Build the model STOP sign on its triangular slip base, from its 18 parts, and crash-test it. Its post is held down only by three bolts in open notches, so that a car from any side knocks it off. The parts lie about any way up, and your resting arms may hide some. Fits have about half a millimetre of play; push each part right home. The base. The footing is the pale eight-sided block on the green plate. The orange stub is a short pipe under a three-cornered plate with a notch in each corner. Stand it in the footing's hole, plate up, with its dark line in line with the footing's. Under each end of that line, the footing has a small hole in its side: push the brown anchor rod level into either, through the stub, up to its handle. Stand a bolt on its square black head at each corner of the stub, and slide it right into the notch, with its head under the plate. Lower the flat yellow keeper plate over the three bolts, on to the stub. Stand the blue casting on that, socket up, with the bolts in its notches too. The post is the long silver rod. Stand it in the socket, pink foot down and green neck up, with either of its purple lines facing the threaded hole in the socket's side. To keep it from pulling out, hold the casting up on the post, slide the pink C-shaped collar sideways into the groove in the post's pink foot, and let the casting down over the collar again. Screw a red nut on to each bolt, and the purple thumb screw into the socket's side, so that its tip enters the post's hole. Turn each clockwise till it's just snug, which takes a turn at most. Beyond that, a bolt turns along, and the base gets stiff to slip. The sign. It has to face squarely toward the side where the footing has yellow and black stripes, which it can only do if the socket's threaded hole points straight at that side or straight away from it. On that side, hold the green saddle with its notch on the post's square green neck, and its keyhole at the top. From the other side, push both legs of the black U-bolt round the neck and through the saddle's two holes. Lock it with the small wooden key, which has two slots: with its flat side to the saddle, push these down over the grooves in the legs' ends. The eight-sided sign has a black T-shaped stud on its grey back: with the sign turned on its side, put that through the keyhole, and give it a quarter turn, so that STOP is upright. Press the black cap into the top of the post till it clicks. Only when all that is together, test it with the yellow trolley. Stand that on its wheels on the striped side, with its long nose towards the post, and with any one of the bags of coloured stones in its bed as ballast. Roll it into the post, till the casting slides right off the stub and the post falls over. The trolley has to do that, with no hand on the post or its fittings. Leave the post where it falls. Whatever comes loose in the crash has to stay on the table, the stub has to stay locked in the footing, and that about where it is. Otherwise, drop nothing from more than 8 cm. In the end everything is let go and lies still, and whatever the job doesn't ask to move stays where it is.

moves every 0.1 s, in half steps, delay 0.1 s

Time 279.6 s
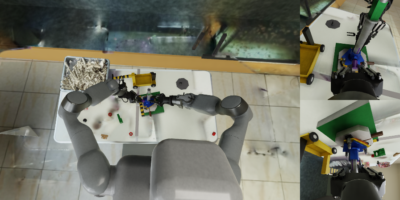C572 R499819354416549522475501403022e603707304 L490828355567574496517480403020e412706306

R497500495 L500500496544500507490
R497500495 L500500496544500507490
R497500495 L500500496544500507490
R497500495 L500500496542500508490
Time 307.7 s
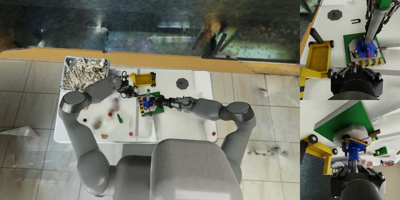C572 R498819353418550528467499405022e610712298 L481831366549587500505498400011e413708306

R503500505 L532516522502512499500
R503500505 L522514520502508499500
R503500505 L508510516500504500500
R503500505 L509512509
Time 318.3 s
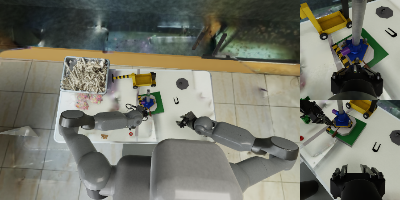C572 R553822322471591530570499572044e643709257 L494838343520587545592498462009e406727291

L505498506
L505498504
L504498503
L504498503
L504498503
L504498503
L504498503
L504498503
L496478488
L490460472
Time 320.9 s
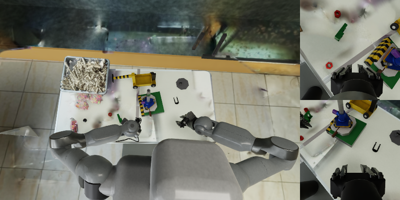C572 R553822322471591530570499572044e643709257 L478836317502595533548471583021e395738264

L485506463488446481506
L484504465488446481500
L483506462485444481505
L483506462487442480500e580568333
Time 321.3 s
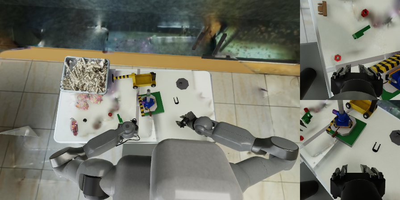C572 R553822322471591530570499572044e643709257 L474837310502597525510475596027e399748242

L480504465488442481500e599558343
L482506460486442482500
L478504466488442481505
L480504465488442481505e630524395
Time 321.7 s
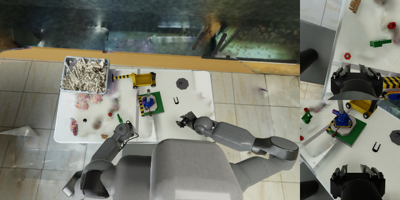C572 R553822322471591530570499572044e643709257 L471838303506598519468484593030e418758214

L478506466487444484506e637518411
L483508466489446483500
L489522483494466489500
L497536495497486495500
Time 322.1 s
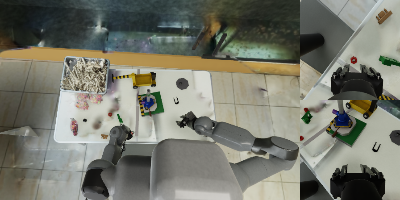C572 R553822322471591530570499572044e643709257 L467840297511598515435496576036e441761198

L502532499
L500520500497496499500e526506502
L501508502e521504501
L503502501
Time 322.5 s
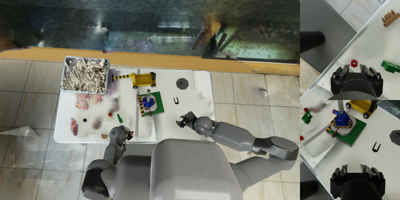C572 R553822322471591530570499572044e643709257 L467845297511598514432498573036e446762197

hold
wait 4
L504508503
L505516502
L503518501
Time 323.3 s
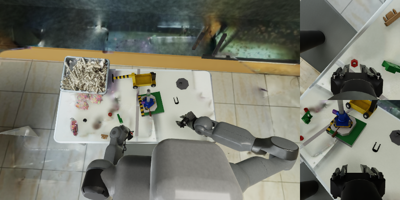C572 R553822322471591530570499572044e643709257 L468846297512598514431498573036e447762197

L502512499501500497500
L501512502
L500514500
L502516499
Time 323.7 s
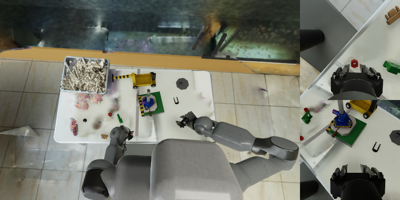C572 R553822322471591530570499572044e643709257 L468848297513598514431498573036e449763198

L501512502
L500508500498500501464
L500504500501500502464
L500500500501500502475
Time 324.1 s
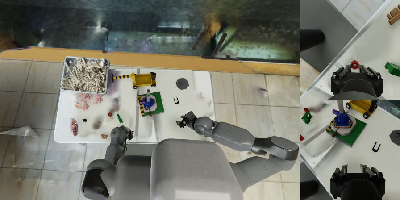C572 R553822322471591530570499572044e643709257 L468850298513598514431498573025e449763198

L501502497500500500477
L501502497500502500477
L501500497500502500477
hold
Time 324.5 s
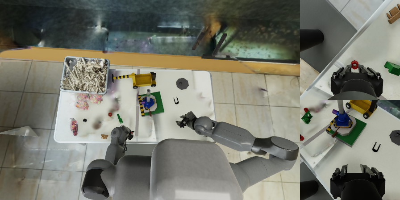C572 R553822322471591530570499572044e643709257 L468850298512598514432498573024e449763198

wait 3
L499472498
L497444499498498501490
L499418507
L502408508
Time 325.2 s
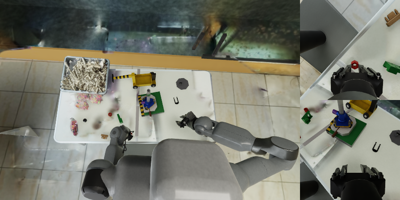C572 R553822322471591530570499572044e643709257 L468844296512599512431499573024e448762197

L502402508
L502398508
L501436511
L502474512
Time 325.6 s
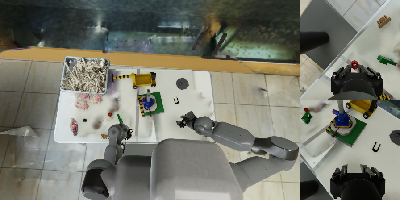C572 R553822322471591530570499572044e643709257 L468826296512599512432499573024e449762197

L500496504
L500496504
L500496504
L500498504
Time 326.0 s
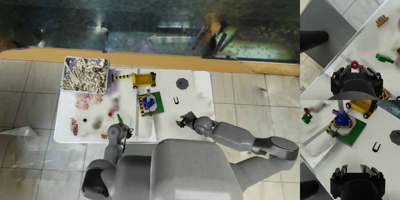C572 R553822322471591530570499572044e643709257 L468825297512598513431499573024e450763197

hold
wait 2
L506496511502504499490e491504509
L522490534506514495490e474512532
L542482564509528491490e447520563
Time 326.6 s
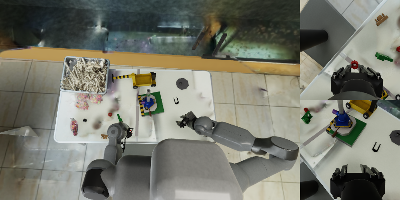C572 R553822322471591530570499572044e643709257 L469824299513598514433498574024e448763200

L553472585511538490490e424522598
L554464596513546491490e406514623
L540460594513552495490e396498639
L515458591509552500490e387476651
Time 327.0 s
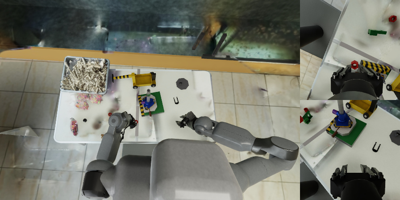C572 R553822322471591530570499572044e643709257 L480817316526595517456496590024e432765220

L483456585505548504490e379450657
L449454580500542509490e380424647
L418450576497532513490e387404630
L396444569496520513490e397390605
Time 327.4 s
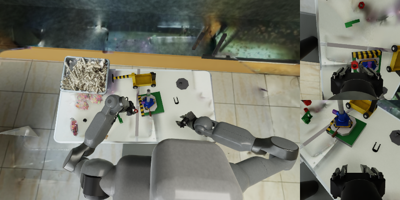C572 R553822322471591530570499572044e643709257 L476807332529595510488494599024e409754248

L384440558494512514490e407386577
L382438550495504512490e424390553
L397442540495498507490e441406530
L419454526496496505490e458430515
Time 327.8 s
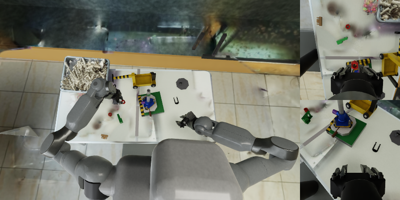C572 R553822322471591530570499572044e643709257 L455794343523597504496497600024e391734263

L448472513e476458506
L477492503e489484501
L495502498
L498504496
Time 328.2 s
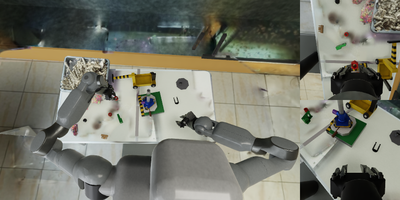C572 R553822322471591530570499572044e643709257 L447789346522598503495498600024e386725265

L497502499
hold
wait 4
L535524511
L572546526
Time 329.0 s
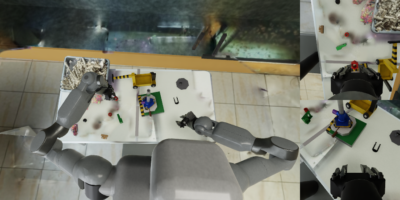C572 R553822322471591530570499572044e643709257 L447789347521598503495498600024e388726266

L596560529
L589558533
L587558534
L589558533e575548540
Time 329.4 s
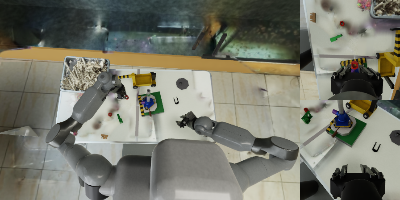C572 R553822322471591530570499572044e643709257 L465801353522598503495498600024e399735275

L586560532e580546537
L588560531
L581562530
L579558531
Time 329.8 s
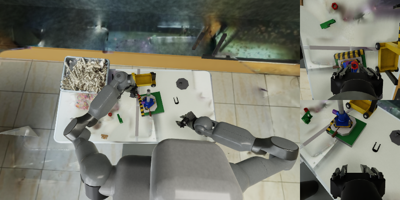C572 R553822322471591530570499572044e643709257 L483812359522598503495498600024e414743283

L548556518
L522552509
L502540504
L504526498
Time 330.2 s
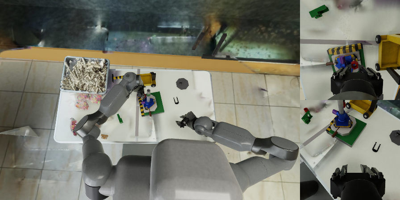C572 R553822322471591530570499572044e643709257 L492822363522598503495498600024e424746286

L503512501
L502506499e508510494
Le508508494
hold
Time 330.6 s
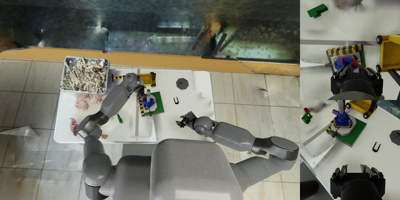C572 R553822322471591530570499572044e643709257 L492825363521598503495498600024e426747286

hold
hold
L502500499499500503490
L502502499498498505490
L502502499499498507490
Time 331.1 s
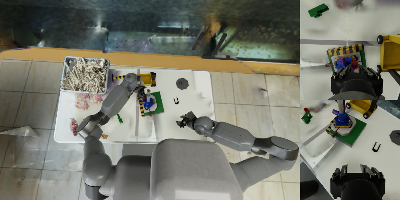C572 R553822322471591530570499572044e643709257 L492825363521598502495499600024e426748286

L500502500498498510490
hold
hold
L496502500
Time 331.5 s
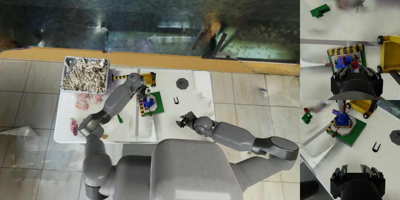C572 R553822322471591530570499572044e643709257 L493825362516599502494499600024e428747287

L496502500
L496502500
hold
hold
hold
